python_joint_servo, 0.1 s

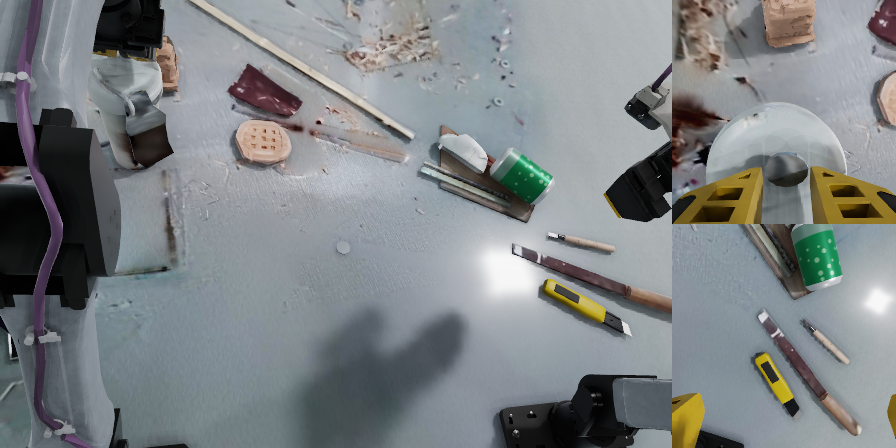R joints -5 77 91 -85 0 -35, 261 -336 263, 31 -3 -95, 47 -86 18, 92. L joints -3 120 126 -77 0 1, 468 282 207, 34 -2 -94, -8 -100 0, 20. Camera -26 197 697, 44 -26 -86, -12 -97 23
right.servo_j([-0.096, 1.350, 1.585, -1.483, 0.002, -0.617])
right.gripper.move(0.092)
left.servo_j([-0.060, 2.093, 2.206, -1.339, 0.005, 0.019])
left.gripper.move(0.020)

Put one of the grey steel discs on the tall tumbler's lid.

right.gripper.move(0.093)
left.servo_j([-0.060, 2.102, 2.217, -1.348, 0.003, 0.019])
left.gripper.move(0.035)
